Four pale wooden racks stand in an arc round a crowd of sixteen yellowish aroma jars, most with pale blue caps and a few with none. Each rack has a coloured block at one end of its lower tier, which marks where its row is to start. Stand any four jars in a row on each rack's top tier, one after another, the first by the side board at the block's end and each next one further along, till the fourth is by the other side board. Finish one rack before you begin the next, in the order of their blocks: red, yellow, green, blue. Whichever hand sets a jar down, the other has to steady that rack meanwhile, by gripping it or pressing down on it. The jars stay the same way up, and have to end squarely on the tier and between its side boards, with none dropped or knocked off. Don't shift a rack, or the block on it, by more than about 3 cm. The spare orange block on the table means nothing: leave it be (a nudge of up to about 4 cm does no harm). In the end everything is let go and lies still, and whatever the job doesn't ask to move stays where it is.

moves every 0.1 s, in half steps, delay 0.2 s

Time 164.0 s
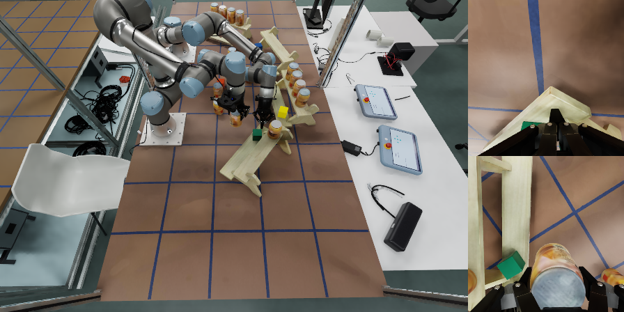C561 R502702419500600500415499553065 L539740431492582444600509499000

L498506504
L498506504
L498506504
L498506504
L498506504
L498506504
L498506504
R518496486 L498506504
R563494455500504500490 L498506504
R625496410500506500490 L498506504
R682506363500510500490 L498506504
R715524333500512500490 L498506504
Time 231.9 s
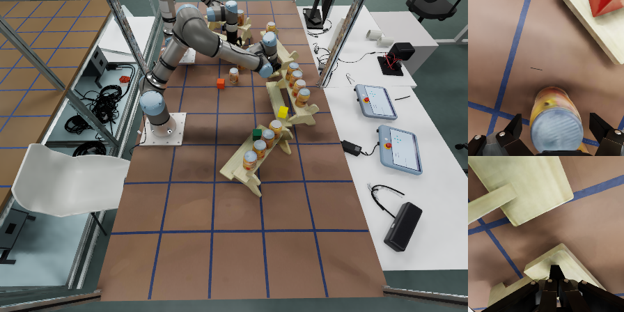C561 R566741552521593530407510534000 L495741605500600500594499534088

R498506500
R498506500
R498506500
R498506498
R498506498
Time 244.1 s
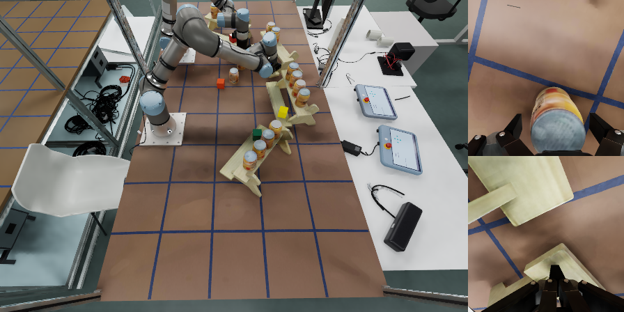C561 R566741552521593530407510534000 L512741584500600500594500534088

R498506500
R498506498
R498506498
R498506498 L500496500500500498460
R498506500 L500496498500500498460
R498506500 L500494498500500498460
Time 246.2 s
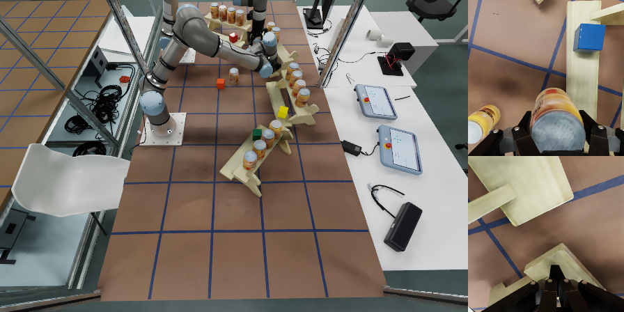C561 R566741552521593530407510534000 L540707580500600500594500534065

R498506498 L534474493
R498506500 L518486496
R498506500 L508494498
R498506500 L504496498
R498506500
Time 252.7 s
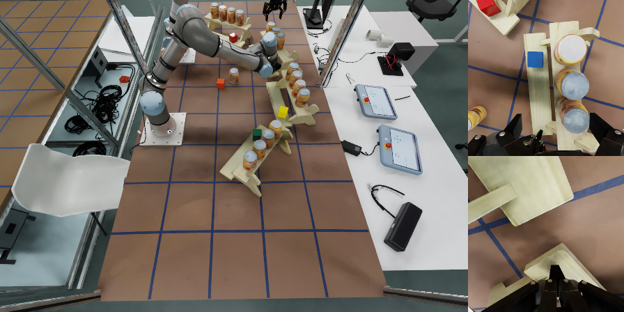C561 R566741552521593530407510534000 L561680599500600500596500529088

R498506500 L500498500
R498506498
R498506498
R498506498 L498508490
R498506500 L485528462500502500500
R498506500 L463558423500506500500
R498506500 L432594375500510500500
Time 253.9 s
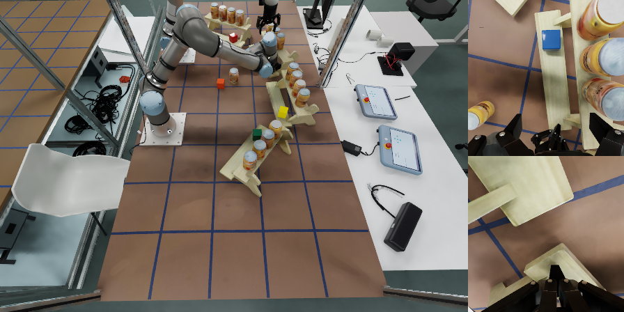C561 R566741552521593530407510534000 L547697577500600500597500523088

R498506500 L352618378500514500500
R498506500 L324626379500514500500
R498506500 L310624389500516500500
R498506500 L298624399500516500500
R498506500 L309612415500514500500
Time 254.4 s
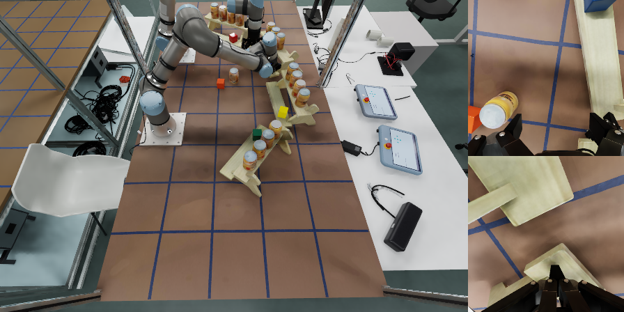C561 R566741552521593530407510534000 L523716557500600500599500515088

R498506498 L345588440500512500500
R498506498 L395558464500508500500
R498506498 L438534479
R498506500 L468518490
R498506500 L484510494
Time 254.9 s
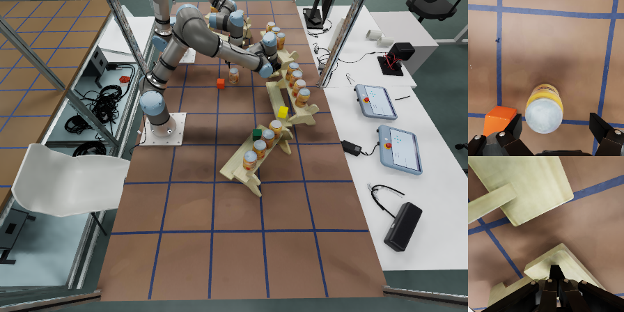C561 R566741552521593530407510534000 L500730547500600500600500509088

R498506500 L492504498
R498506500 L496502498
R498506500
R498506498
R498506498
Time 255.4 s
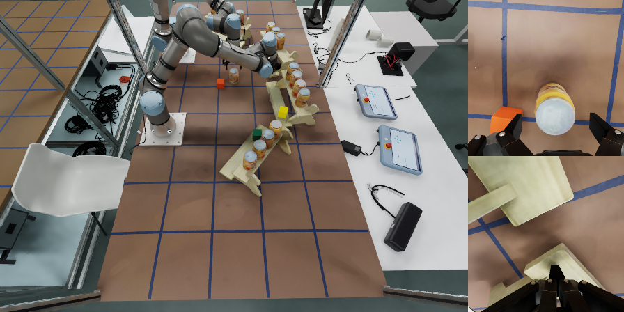C561 R566741552521593530407510534000 L498731546500600500600500508088

R498506498
R498506500
R498506500 L502522500
R498506500 L502562500
R498506500 L502584500
R498506500 L500576502
R498506500 L500554502
R498506498 L500532502
R498506498 L500518502
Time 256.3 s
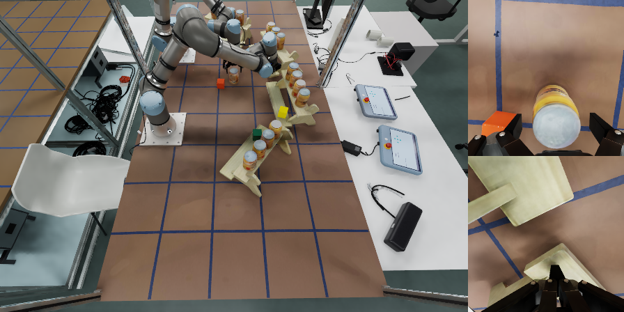C561 R566741552521593530407510534000 L498740546500600500600500508088

R498506498 L500510502
R498506500 L500506502
R498506500
R498506500
R498506500
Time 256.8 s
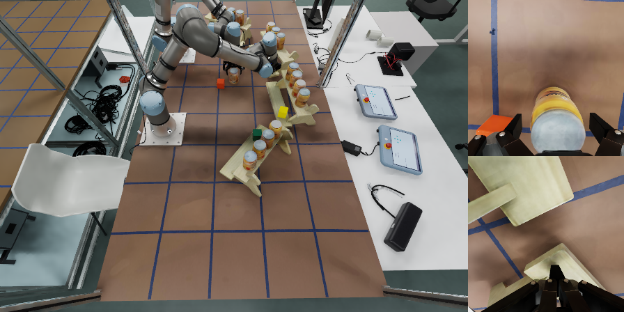C561 R566741552521593530407510534000 L498741546500600500600500508088

R498506500
R498506498
R498506498 L500498500500500500460
R498506498 L500496500500500500460
R498506500 L500494500500500500460
R498506500 L500492500
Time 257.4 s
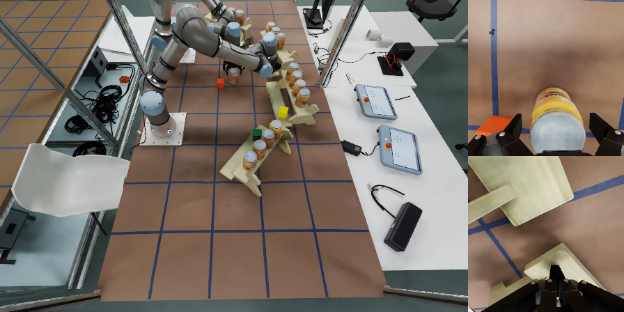C561 R566741552521593530407510534000 L498741546500600500600500509088

R498506500 L502476500500500498460
R498506500 L502460500500500498460
R498506500 L510414504500498498460
R498506500 L516374508500498498460
R498506498 L530342516
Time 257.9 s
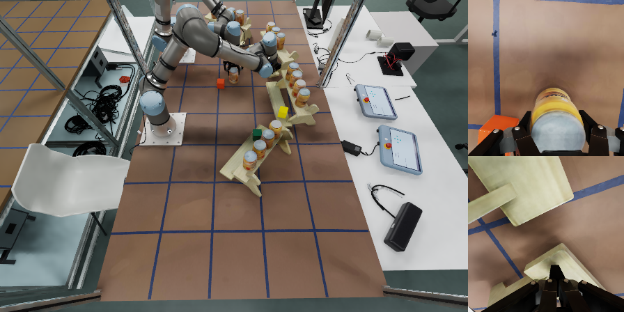C561 R566741552521593530407510534000 L498738547500600500600500509065

R498506498 L540322525500496500490
R498506498 L536358521
R498506500 L546358531498494500490
R498506500 L557358537498494500490
R498506500 L575350549498492498490
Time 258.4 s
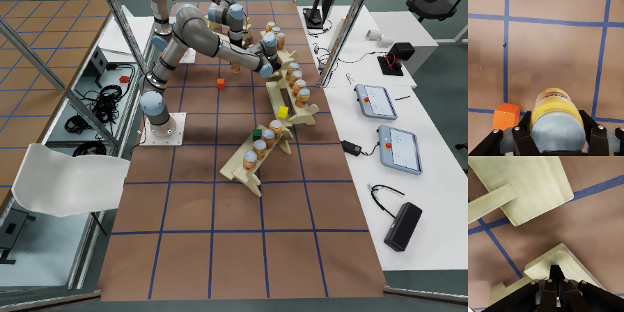C561 R566741552521593530407510534000 L503716549499600501599501510065

R498506500 L563380539500494498490
R498506500 L573378547500492498490
R498506498 L583380555500492500490
R498506498 L599372565500490500490
R498506498 L607378570500490500490
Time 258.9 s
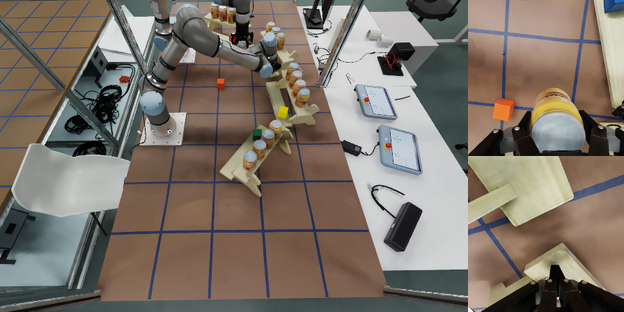C561 R566741552521593530407510534000 L514695557500600500599500514065

R498506500 L611384572500488500490
R498506500 L585414555500492500490
R498506500 L557442537
R498506500 L532468522
R498506500 L516484512
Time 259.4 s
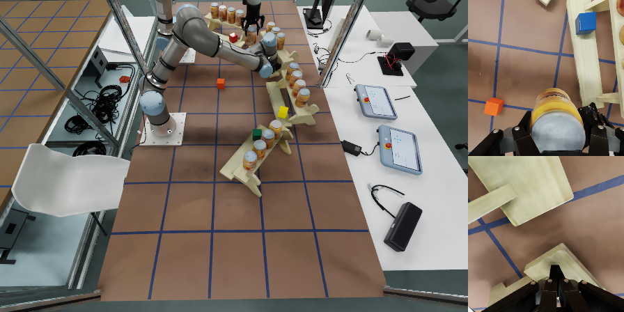C561 R566741552521593530407510534000 L528680566499600500598500519065

R498506498 L508492506
R498506498 L504496502
R498506498
R498506500
R498506500
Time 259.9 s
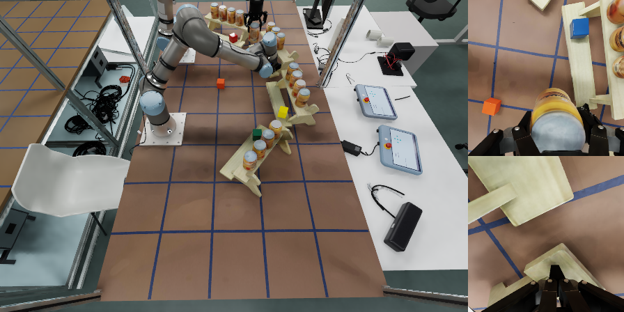C561 R566741552521593530407510534000 L529679567499600500598500519065

R498506500
R498506500
R498506500 L516506500
R498506498 L560518501500496500490
R498506498 L620538506500490500490
R498506498 L684564515500486498490
R498506500 L732594524500480498490
R498506500 L692582523500484500490
R498506500 L702604531500484500490
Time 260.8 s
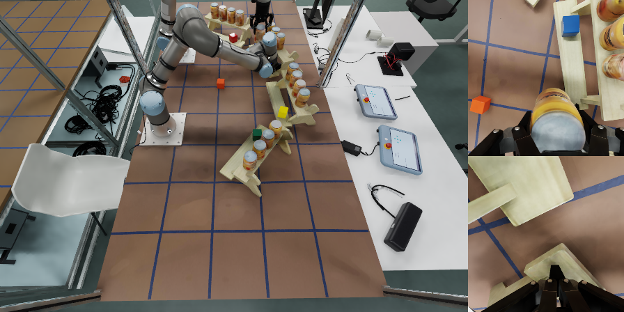C561 R566741552521593530407510534000 L545684568500600500597500523065

R498506500 L697618535500484500490
R498506500 L687624539500484500490
R498506498 L655610534500486500490
R498506498 L606580526500490500490
R498506498 L562550517500494500490
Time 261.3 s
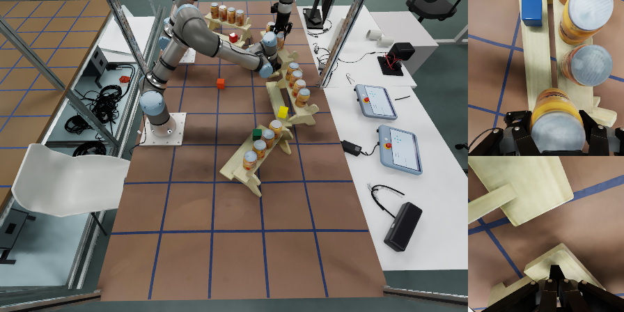C561 R566741552521593530407510534000 L575700572500600500595500532065

R498506500 L532528510
R498506500 L516512504
R498506500 L508506502
R498506500 L504502502
R498506500
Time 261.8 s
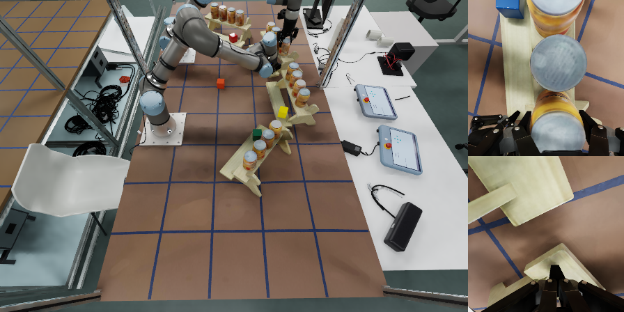C561 R566741552521593530407510534000 L583707574500600500594500534065

R498506498
R498506498
R498506498
R498506500
R498506500 L498502500
R498506500 L498504500
R498506500 L498506500
R498506500 L498504500
R498506498 L500504500
R498506498
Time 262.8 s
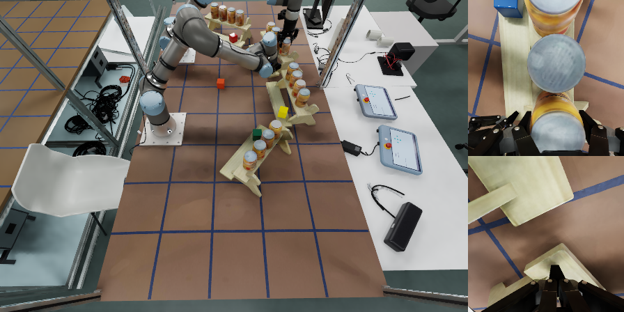C561 R566741552521593530407510534000 L583708575500600500594500534065

R498506498 L500502500
R498506500 L500504500
R498506500 L500506500
R498506500 L500506500
R498506500 L500506500
R498506500 L498506500
R498506498 L498508500
R498506498 L498508500
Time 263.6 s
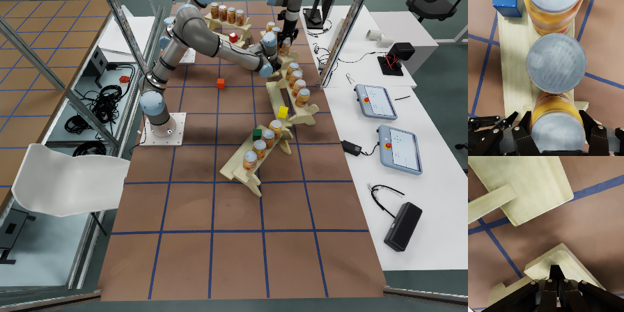C561 R566741552521593530407510534000 L583708575500600500594500534065

R498506498 L500500500
R498506500
R498506500 L500498500
R498506500 L500496500
R498506500
R498506500
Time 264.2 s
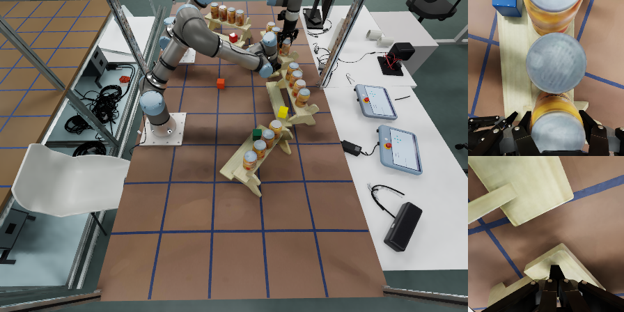C561 R566741552521593530407510534000 L583708575500600500594500534065

R498506498 L500496500500500500524
R498506498 L500494500500500500524
R498506498 L500480500500500500524
R498506500 L500466500500500500524
R498506500 L500436500500500498522
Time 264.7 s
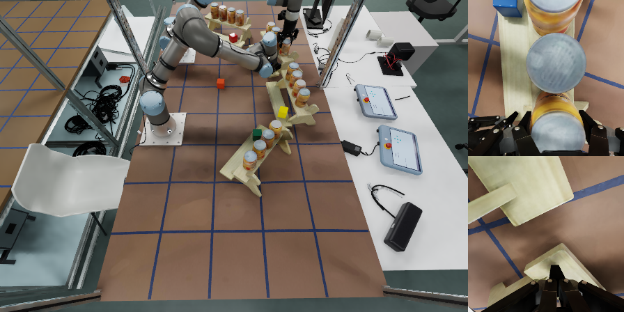C561 R566741552521593530407510534000 L583708575500600500594500534066

R498506500 L500410500500500498505
R498506500 L498422500
R498506500 L498440500
R498506498 L498464500
R498506498 L498480500
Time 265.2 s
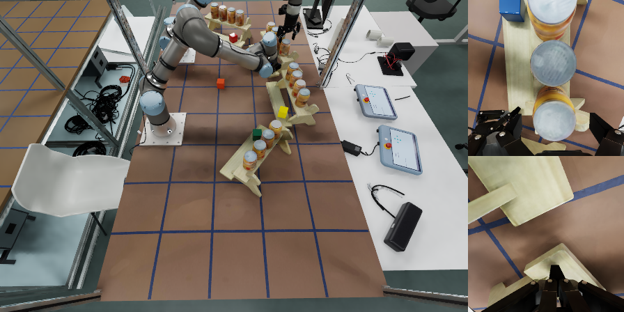C561 R566741552521593530407510534000 L583698575500600500594500534088

R498506498 L500488500
R498506500 L500492500
R498506500 L500494500
R498506500
R498506500
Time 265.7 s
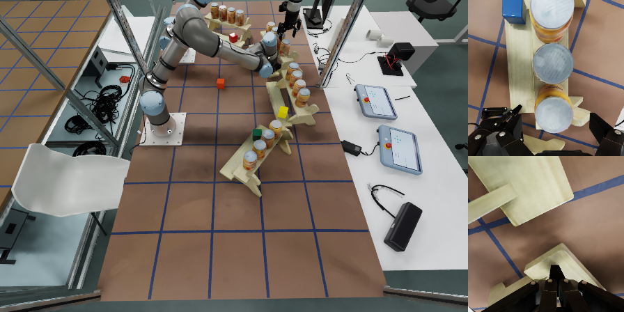C561 R566741552521593530407510534000 L583696575500600500594500534088

R498506500
R498506498
R498506498
R498480498
R498456500
R498456500
R502456500
R502468502
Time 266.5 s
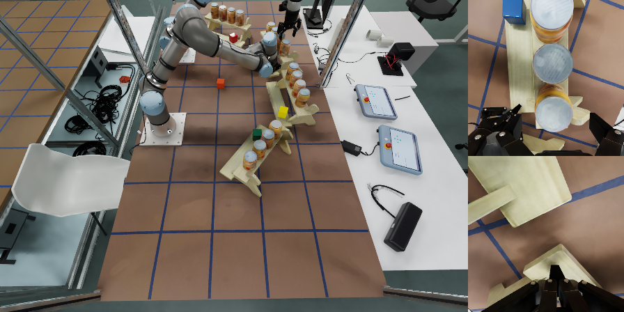C561 R566738551520593530406509534000 L583695575500600500594499534088

R502480500
R502488500
R502490500
R502492500
R502496500
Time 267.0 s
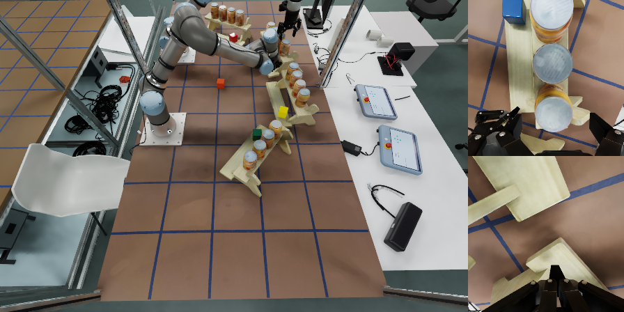C561 R566736551520593530406509534000 L583695575501600500594499534088

hold
hold
hold
R500488500500500500540
R500476500500500500540
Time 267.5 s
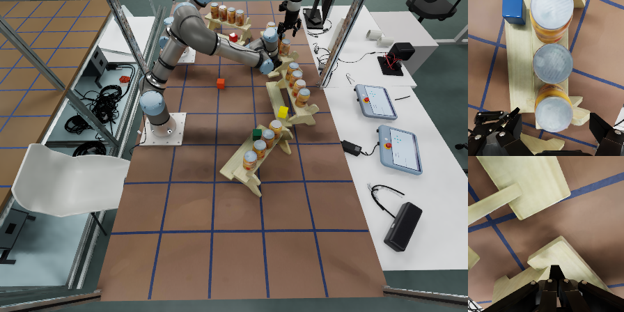C561 R566735551521593530407510534000 L583695575500600500594499534088

R500448500500500500540
R500426500500500500540
R500436500500500500540
R498452500500500500540
R498472500500500500540
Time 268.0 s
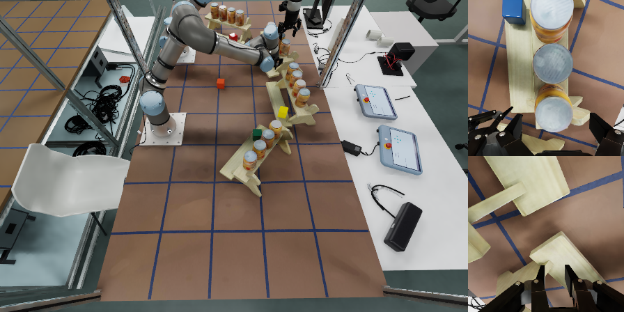C561 R566728551521593530407510534041 L583695575500600500594499534088

R498486502500500500540
R498494502500500500534
R500498502500500500520
R500500502500500500508
R500502500500500500508
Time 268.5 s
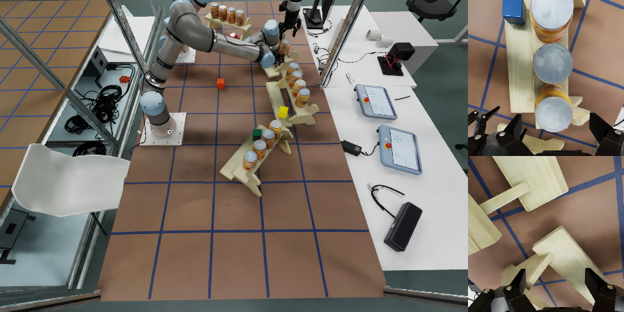C561 R566725551521593530407510534084 L583695575500600500594499534088

hold
hold
hold
hold
hold
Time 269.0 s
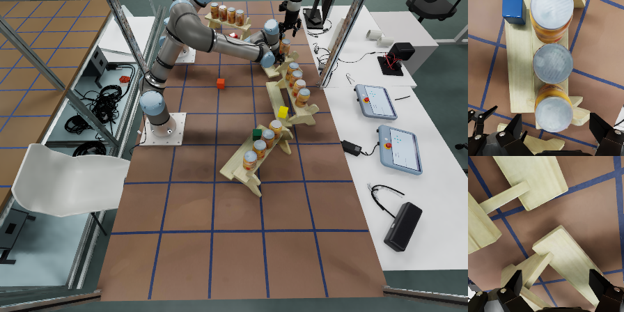C561 R566725551521593530407510534088 L583696575500600500594499534088

hold
hold
hold
hold
hold
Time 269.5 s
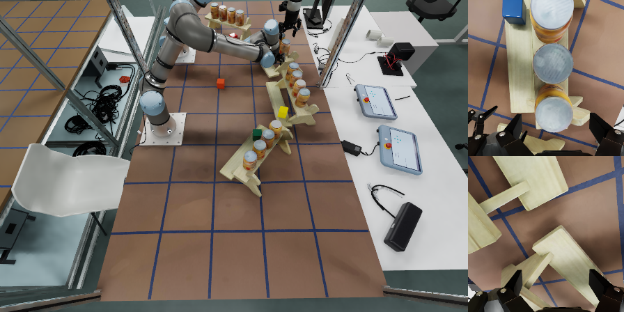C561 R566725551521593530407510534088 L583696575500600500594499534088

hold
hold
hold
hold
hold
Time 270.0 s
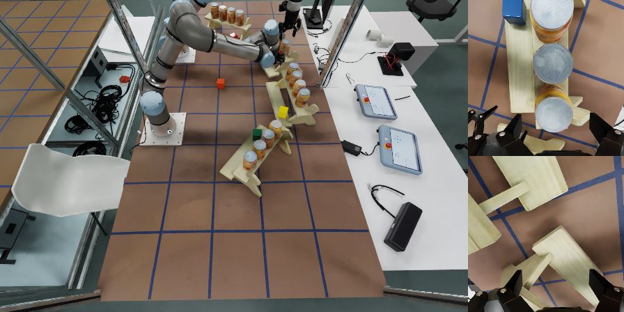C561 R566725551521593530407510534088 L583696575500600500594499534088

done
